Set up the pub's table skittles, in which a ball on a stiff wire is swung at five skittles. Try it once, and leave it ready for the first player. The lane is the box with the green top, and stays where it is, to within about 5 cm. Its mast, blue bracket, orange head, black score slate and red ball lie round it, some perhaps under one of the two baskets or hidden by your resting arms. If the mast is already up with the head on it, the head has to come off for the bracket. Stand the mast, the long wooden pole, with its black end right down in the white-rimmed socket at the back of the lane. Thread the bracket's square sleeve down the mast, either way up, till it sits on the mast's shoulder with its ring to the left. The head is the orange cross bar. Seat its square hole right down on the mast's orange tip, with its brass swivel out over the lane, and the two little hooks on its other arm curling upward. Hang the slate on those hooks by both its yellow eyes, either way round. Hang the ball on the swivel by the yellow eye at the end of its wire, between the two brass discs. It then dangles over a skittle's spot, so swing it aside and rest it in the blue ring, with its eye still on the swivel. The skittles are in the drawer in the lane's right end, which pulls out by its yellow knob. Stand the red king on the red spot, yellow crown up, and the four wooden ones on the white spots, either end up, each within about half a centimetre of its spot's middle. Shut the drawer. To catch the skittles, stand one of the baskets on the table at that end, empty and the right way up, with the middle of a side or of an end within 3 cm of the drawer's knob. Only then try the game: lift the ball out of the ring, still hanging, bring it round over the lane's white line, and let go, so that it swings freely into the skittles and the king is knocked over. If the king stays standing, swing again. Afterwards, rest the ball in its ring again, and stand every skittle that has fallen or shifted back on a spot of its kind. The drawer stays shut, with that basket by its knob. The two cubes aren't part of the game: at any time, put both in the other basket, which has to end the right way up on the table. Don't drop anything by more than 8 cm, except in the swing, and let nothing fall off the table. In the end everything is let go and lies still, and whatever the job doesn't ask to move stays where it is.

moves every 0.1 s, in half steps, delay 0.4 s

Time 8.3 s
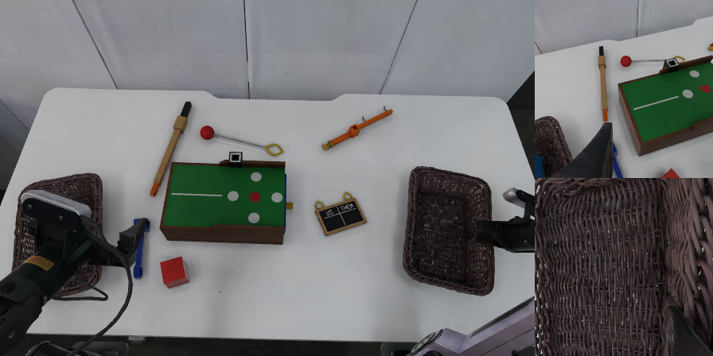C561 R624711323475593529591532475013 L435644313527553580595501467099

R507506498500502500528
R508494503501500498509
R503490503
R503490503
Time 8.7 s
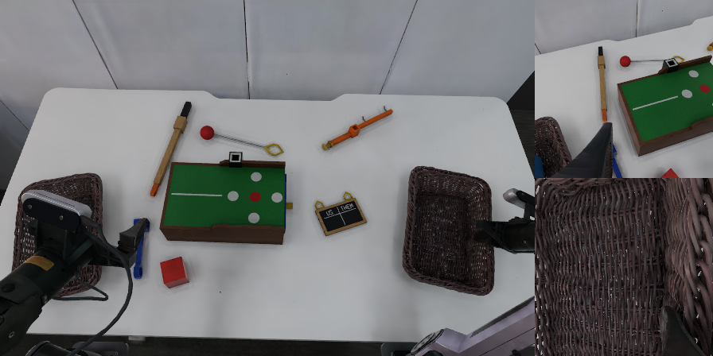C561 R624713323475593528591532473041 L435644313528553580594501467099

R501492503
R501492503
R499494502
R500494500
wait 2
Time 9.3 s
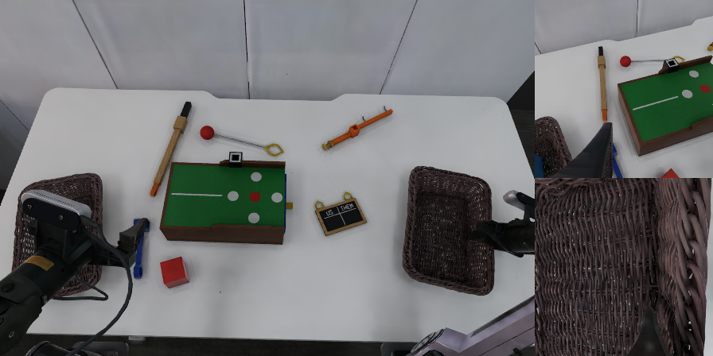C561 R625713323476593529591532473049 L435644313527553580594501467099

hold
hold
hold
R506478494 L508494520498502499494
